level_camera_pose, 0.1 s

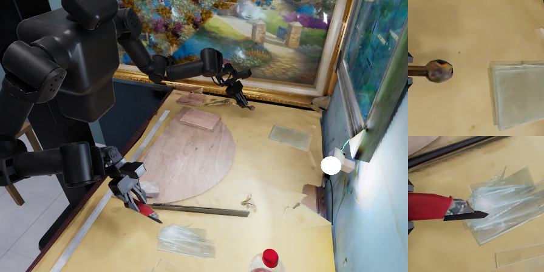R -214 756 560, 41 88 -24, -51 0 -86, 31. L 215 749 1187, 56 80 -22, -48 9 -87, 15. Camera 834, 1 63 78, 100 -1 0
R446689390541588476449500414031 L554687547556580478452509413015

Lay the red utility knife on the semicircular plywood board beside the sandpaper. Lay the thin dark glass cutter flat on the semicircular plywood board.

R448689393541588477451500413000 L551687544555580478452509413000
